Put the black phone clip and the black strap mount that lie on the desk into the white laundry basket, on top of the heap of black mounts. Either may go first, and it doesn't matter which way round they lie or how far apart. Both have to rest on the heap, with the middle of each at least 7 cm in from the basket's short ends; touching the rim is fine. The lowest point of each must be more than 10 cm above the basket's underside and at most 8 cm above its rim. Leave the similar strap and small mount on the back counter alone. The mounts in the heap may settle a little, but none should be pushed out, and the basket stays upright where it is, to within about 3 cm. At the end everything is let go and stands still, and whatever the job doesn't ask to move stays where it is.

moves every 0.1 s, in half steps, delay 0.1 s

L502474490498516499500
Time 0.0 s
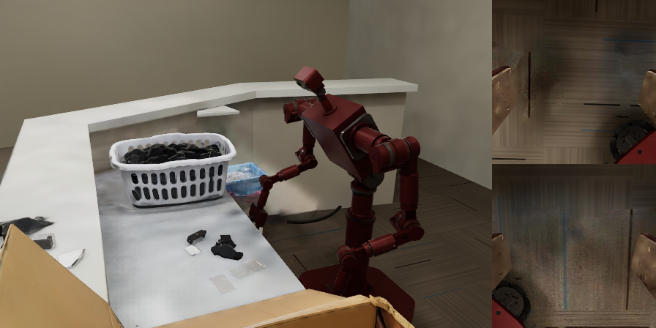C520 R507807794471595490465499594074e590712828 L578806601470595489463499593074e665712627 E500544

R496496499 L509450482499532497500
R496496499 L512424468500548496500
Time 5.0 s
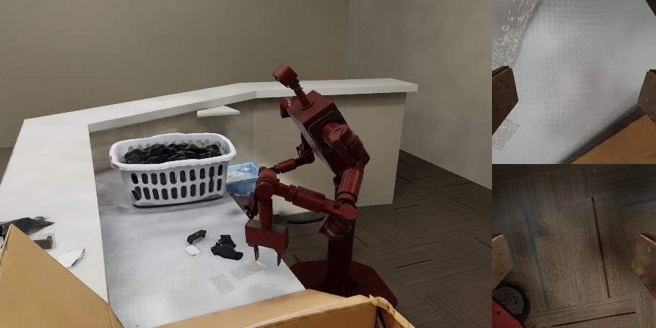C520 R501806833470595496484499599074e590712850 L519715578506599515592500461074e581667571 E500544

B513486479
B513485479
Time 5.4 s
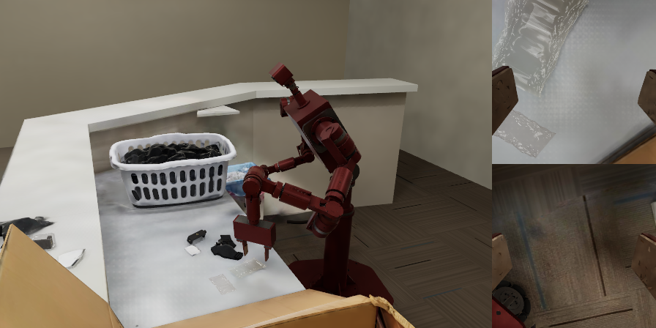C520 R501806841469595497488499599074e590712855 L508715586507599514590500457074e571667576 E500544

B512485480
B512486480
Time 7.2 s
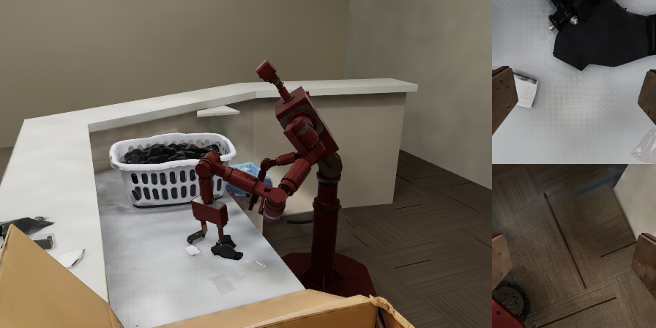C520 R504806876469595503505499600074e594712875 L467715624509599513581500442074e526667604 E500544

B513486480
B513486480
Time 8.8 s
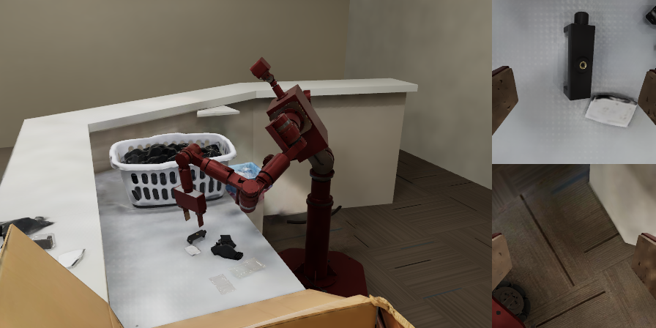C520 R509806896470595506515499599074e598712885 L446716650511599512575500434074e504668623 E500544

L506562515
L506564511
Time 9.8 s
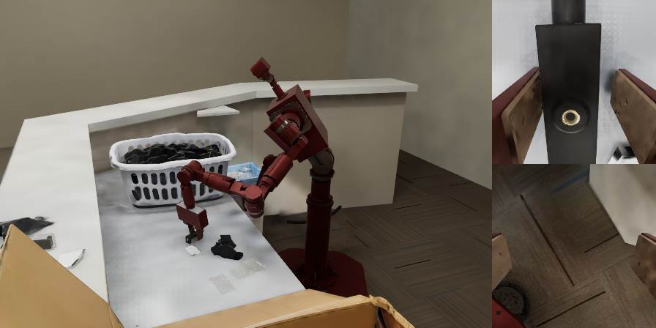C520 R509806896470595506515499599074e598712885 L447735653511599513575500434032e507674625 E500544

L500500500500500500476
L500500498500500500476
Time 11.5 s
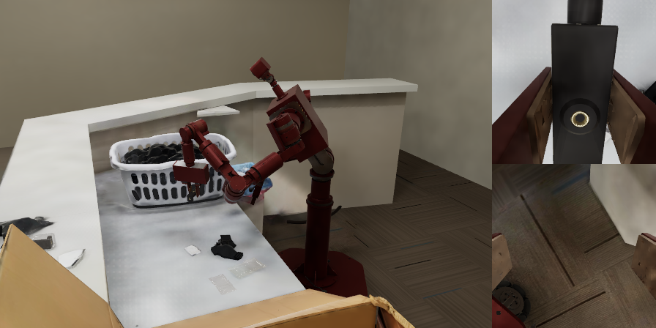C520 R509806896470595506515499599074e598712885 L444691672505598520597501475025e489665633 E500544

L485400577506454501490
L486400581506454501490
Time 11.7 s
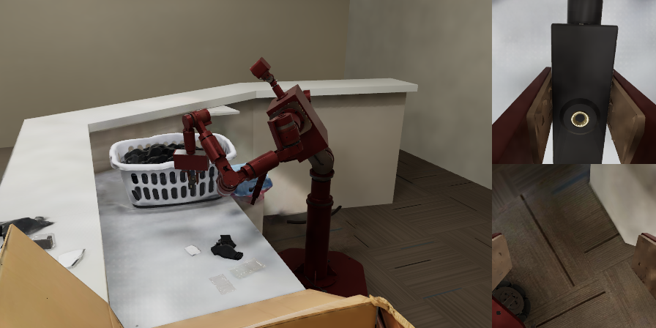C520 R509806896470595506515499599074e598712885 L443680681501597522600501493025e482661638 E500544

L485414593504454499490
L485426603504452501490e447440554
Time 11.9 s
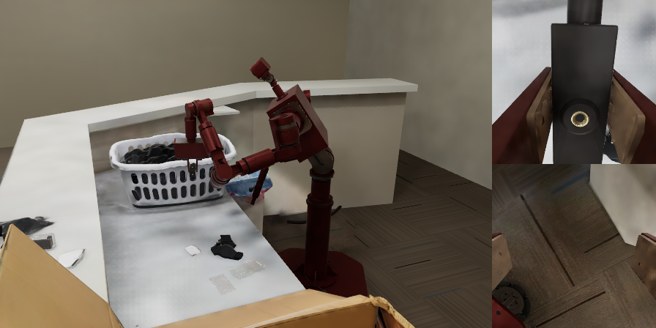C520 R509806896470595506515499599074e598712885 L441670690496597525599501513025e476656643 E500544

L487452615505458503490e456452559
L488470621503462504490
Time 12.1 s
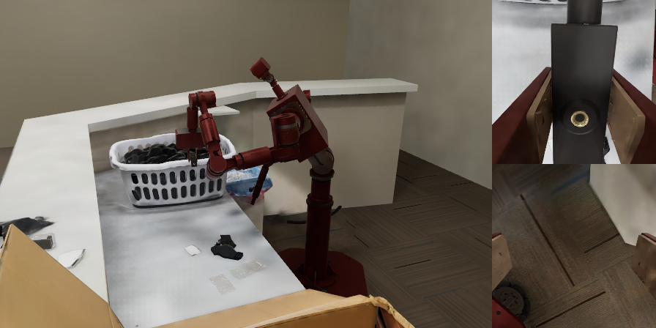C520 R509806896470595506515499599074e598712885 L440663701492596525595500530025e470651650 E500544

L488488625502462502490
L488498627502464502490
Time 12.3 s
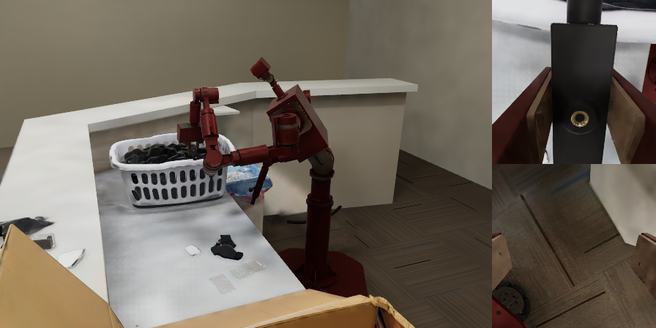C520 R509806896470595506515499599074e598712885 L439661714487596524589500545025e466648658 E500544

L489504629502464502490
L489504629503464504490
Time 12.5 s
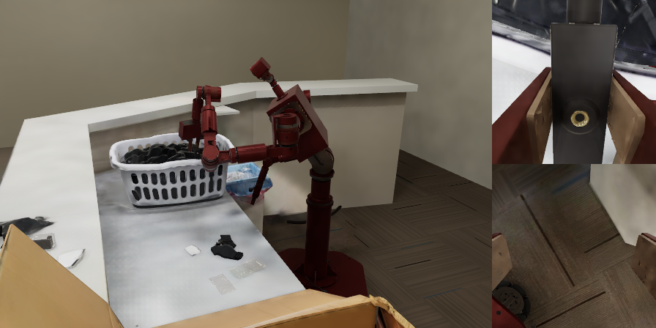C520 R509806896470595506515499599074e598712885 L437661728483596523582500557025e463646667 E500544

L489524617503464504490
L490542611503462504490
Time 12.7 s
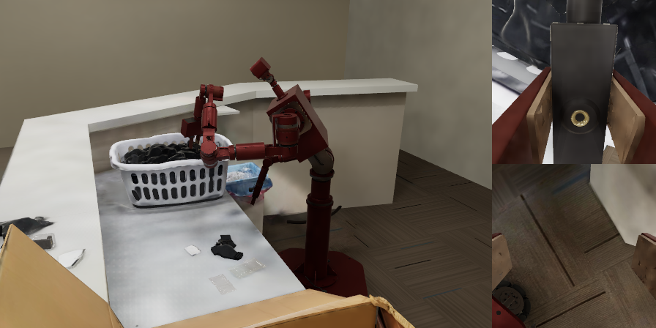C520 R509806896470595506515499599074e598712885 L436663744477595521570501571025e461645680 E500544

L493562578502480502490e505540564
L495574549e511556535
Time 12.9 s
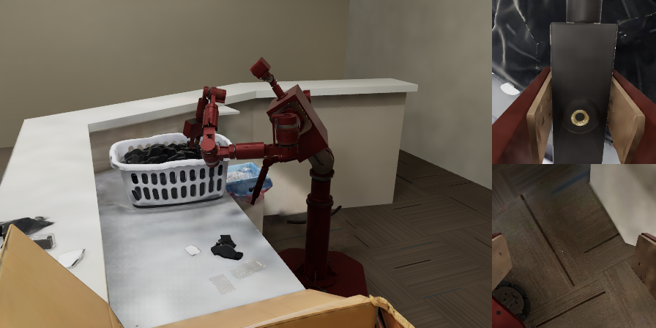C520 R509806896470595506515499599074e598712885 L435667752475595520564501577025e460647685 E500544

L496570525
L498558512
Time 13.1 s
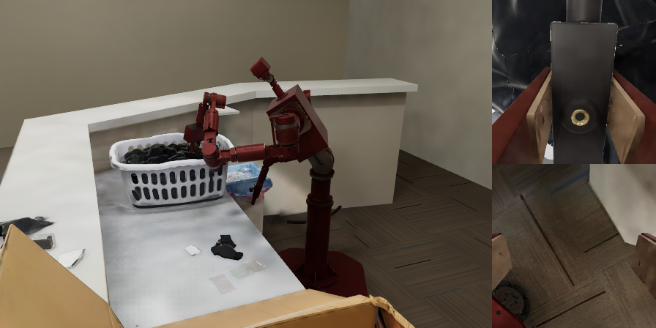C520 R509806896470595506515499599074e598712886 L434677757475595520563500577025e462653689 E500544

L499540504
L500528502
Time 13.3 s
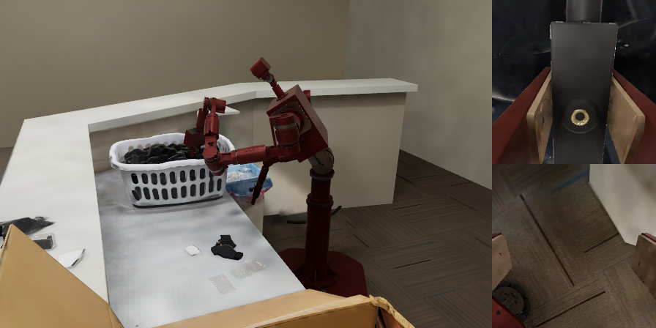C520 R509806896470595506515499599074e598712886 L434680758475595520563500577025e462656689 E500544

L500514500
L500504500
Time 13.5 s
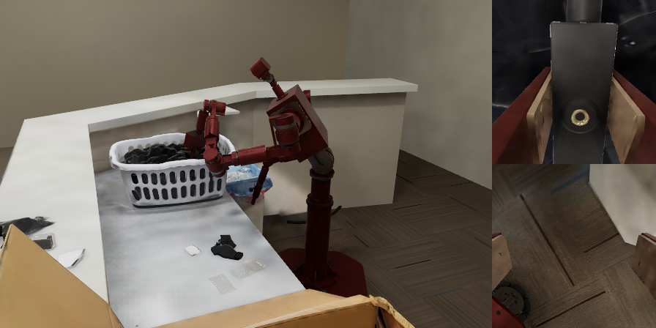C520 R509806896470595506515499599074e598712886 L434683758475595520563500577025e463657688 E500544

hold
hold
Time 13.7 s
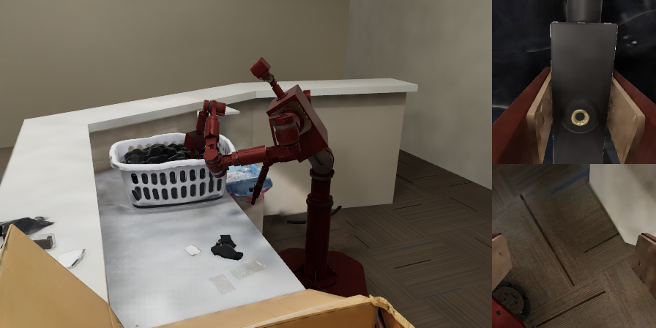C520 R509806896470595506515499599074e598712886 L434683758475595520563500577025e463658688 E500544

L500502500
L500504500
L500506500
L500506500
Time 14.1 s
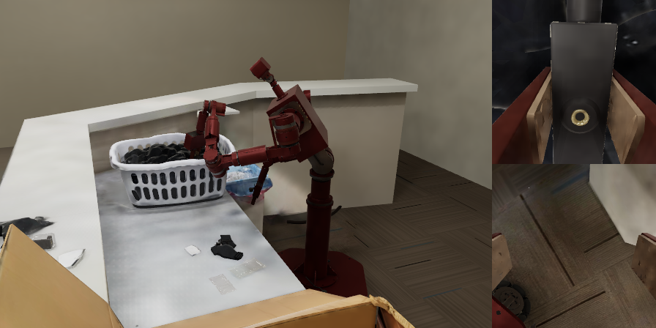C520 R509806896470595506515499599074e598712886 L434683758475595520563500577025e463658688 E500544

L500504500
L500502500
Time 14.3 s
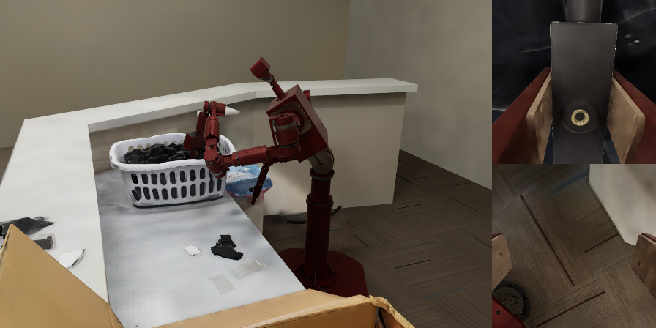C520 R509806896470595506515499599074e598712886 L434684758475595520563500577025e463658688 E500544

L500504500
L500506500
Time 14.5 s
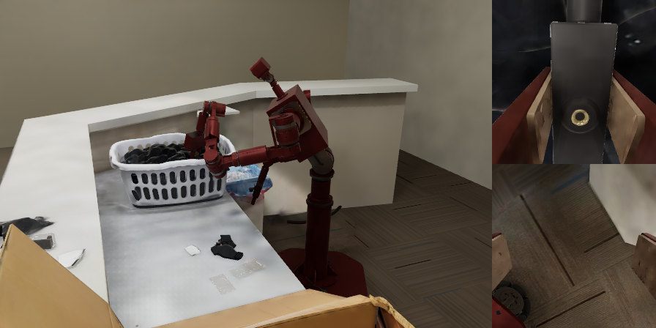C520 R509806896470595506515499599074e598712886 L434684758475595520563500577025e463658688 E500544

L500504500
L500504498
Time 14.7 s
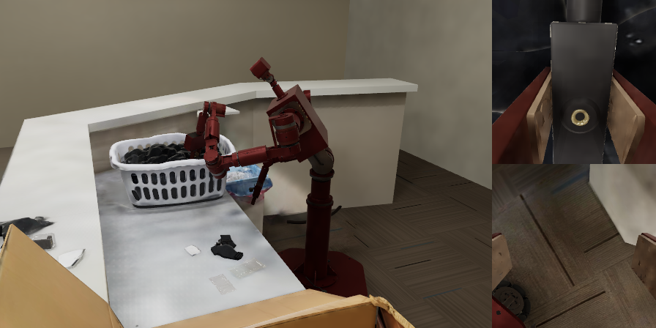C520 R509806896470595506515499599074e598712886 L434685758475595520563500577025e463659688 E500544

L500506498
L502504500
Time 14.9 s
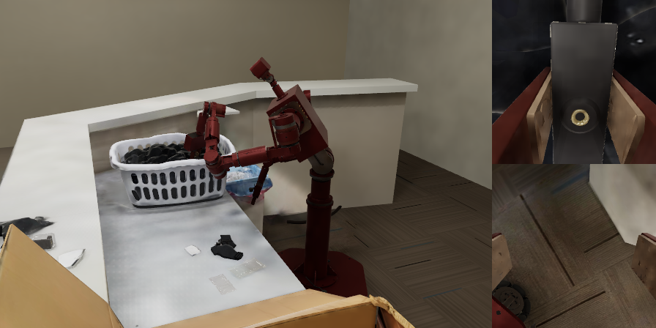C520 R509806896470595506515499599074e598712886 L434685758475595520564500577025e463659688 E500544

L500500500
L500500500
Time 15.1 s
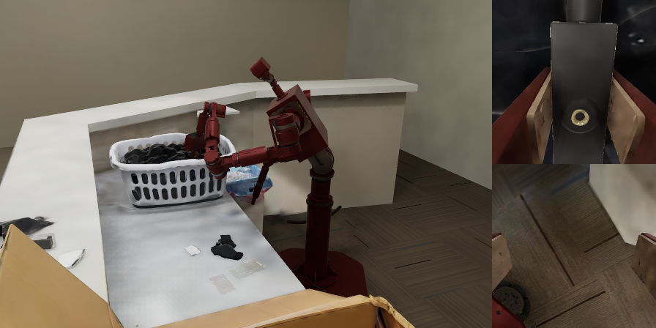C520 R509806896470595506515499599074e598712886 L434685758475595520564500577025e463659688 E500544

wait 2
L500500500500500500520
L500500500500500500520
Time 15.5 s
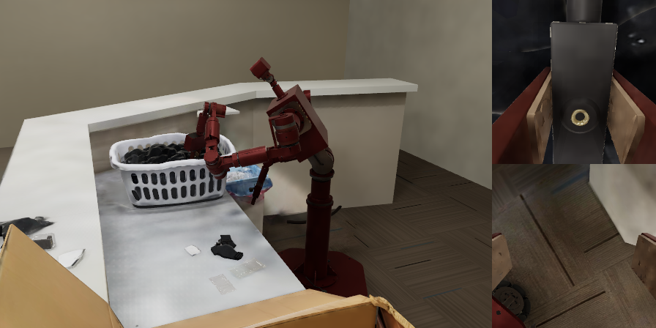C520 R509806896470595506515499599074e598712886 L434685758475594521564500577034e463659688 E500544

L500500500500500500510
hold
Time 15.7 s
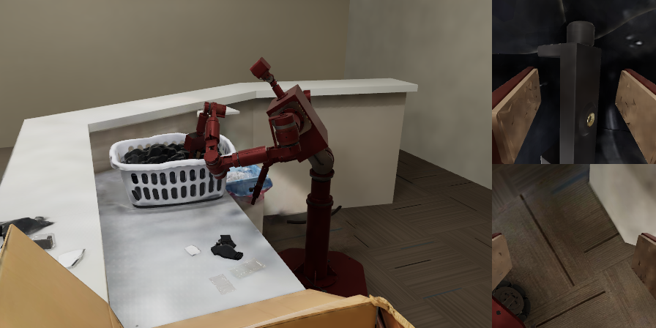C520 R509806896470595506515499599074e598712886 L434685759475594521564500577045e463659688 E500544

hold
hold
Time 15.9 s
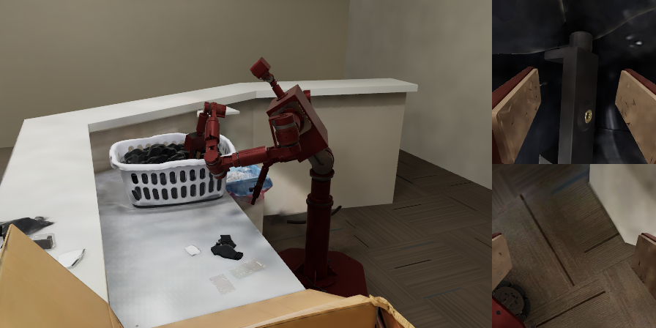C520 R509806896470595506515499599074e598712886 L434685759475594521564500577045e463659688 E500544

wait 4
L501470494
L502438490
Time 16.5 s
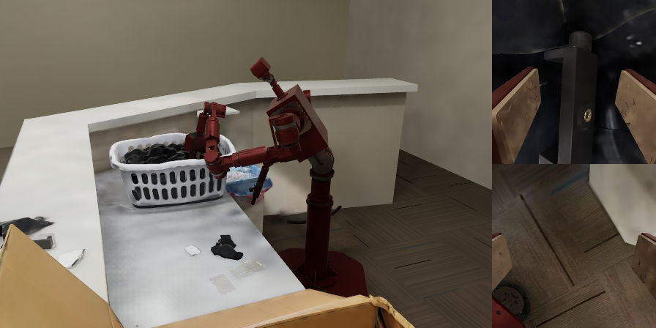C520 R509806896470595506515499599074e598712886 L434684758475595521564500577045e463658688 E500544

L513414468500502500530
L522406444500504500530
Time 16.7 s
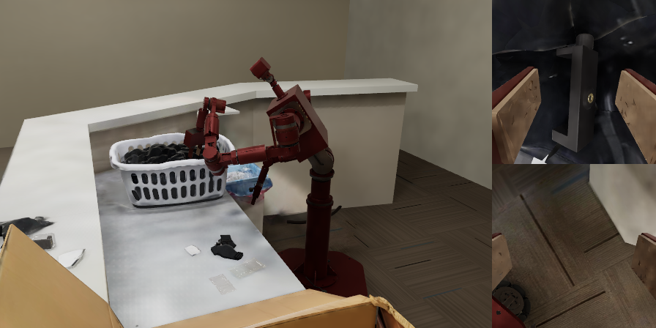C520 R509806896470595506515499599074e598712886 L435677756475595520564500577056e462654687 E500544

L532434414498510500507
L541470397498514498500
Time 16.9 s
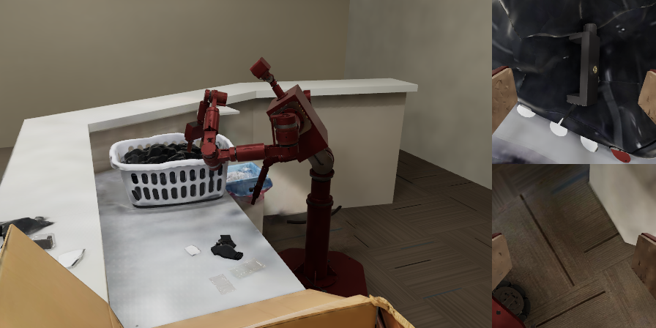C520 R509806896470595506515499599074e598712886 L437668749476595521566500575075e461650684 E500544

L544488388497514496500
L544494386495512497500e517520427
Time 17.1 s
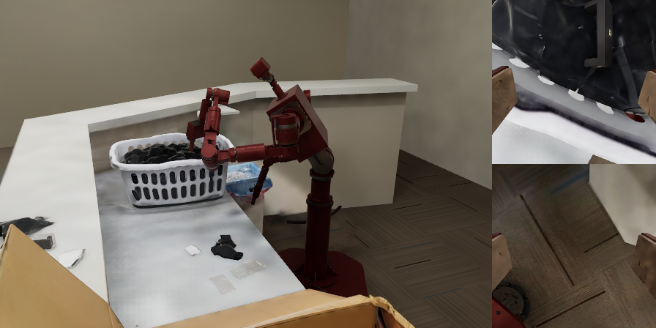C520 R509806896470595506515499599074e598712886 L442665737478595521570501572075e461650677 E500544

L545496384495512497500e524518419
L546496386498514498500
